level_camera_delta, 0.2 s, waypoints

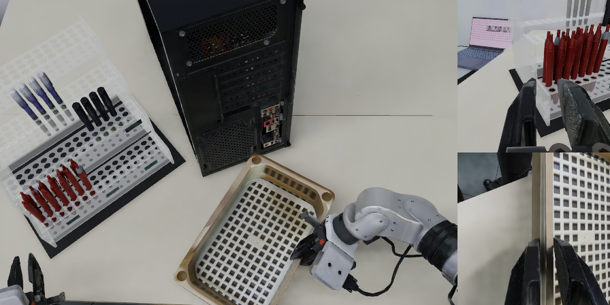R 64 791 196, -62 76 -20, -75 -48 46, 9. L -386 737 184, -28 5 96, 96 3 28, 18. Camera 868, -6 89 45, 100 7 0

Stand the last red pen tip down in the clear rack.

R500500500500500500491 L499503498499501499499
